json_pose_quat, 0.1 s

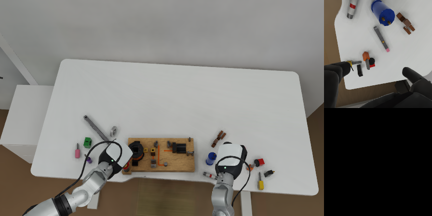R 308 -288 166, 29 -42 -86, 96 10 27, 85, tips -8 59 198, -16 164 200, -17 98 120, -37 101 116, -58 103 121. L 297 132 154, 21 16 -96, 74 -67 5, 31, tips -6 80 198, -5 126 203, 5 92 124, 26 97 121, 46 101 126. Camera -3 -30 1193, 45 0 -89, 0 -100 0
{"right": {"position": [0.308, -0.288, 0.166], "rotation": [0.256, 0.669, 0.696, -0.053], "gripper": 0.085, "thumb": [-0.008, 0.059, 0.198], "index": [-0.016, 0.164, 0.200], "middle": [-0.017, 0.098, 0.120], "ring": [-0.037, 0.101, 0.116], "little": [-0.058, 0.103, 0.121]}, "left": {"position": [0.297, 0.132, 0.154], "rotation": [0.031, -0.904, -0.406, -0.129], "gripper": 0.031, "thumb": [-0.006, 0.080, 0.198], "index": [-0.005, 0.126, 0.203], "middle": [0.005, 0.092, 0.124], "ring": [0.026, 0.097, 0.121], "little": [0.046, 0.101, 0.126]}}

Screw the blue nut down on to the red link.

{"right": {"position": [0.308, -0.288, 0.165], "rotation": [0.255, 0.669, 0.696, -0.052], "gripper": 0.090, "index": [-0.015, 0.163, 0.200]}, "left": {"position": [0.302, 0.122, 0.154], "rotation": [0.028, -0.913, -0.389, -0.118], "gripper": 0.000}}
